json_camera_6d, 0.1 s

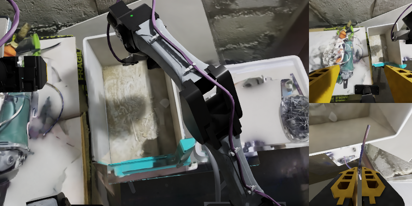R 46 -141 870, 48 -1 88, -12 -99 6, 5. L -279 -61 613, -1 -12 99, 100 -1 0, 93. Camera 852, -1 -35 -94
{"right": {"position": [0.046, -0.141, 0.870], "rotation": [-0.867, 0.134, 0.479, -0.119, -0.991, 0.060], "gripper": 0.005}, "left": {"position": [-0.279, -0.061, 0.613], "rotation": [-0.010, -0.993, -0.116, 1.000, -0.011, 0.004], "gripper": 0.093}}

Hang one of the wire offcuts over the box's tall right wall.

{"right": {"position": [0.047, -0.138, 0.873], "rotation": [-0.862, 0.145, 0.486, -0.122, -0.989, 0.078], "gripper": 0.000}, "left": {"position": [-0.279, -0.061, 0.613], "rotation": [-0.010, -0.993, -0.116, 1.000, -0.011, 0.004], "gripper": 0.093}}
